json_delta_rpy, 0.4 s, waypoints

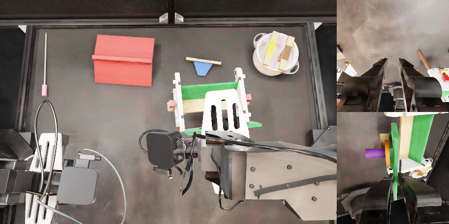R 63 -96 255, 30 -14 -94, 95 10 29, 5. L -27 163 212, -8 -40 -91, 100 -5 -6, 15. Camera 4 -1 705, 20 1 -98, -1 -100 -1

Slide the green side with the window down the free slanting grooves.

{"right": {"position": {"x": 12.0, "y": 4.9, "z": -6.7}, "rotation": {"roll": -3.5, "pitch": -7.6, "yaw": -2.8}, "grip": 0.00}, "left": {"position": {"x": 19.7, "y": 28.9, "z": -0.6}, "rotation": {"roll": 4.8, "pitch": -3.0, "yaw": 1.9}, "grip": 0.27}}
